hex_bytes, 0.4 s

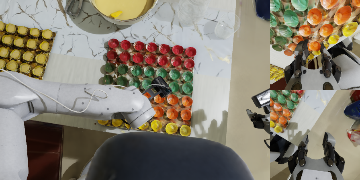R 402 828 104, -21 81 56, 90 -7 43, 52. L 31 914 111, 14 99 10, 61 0 -80, 37. Camera 980, 0 98 20, 100 0 0

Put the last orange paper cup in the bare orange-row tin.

80080080080080080092080781885E800800800B45
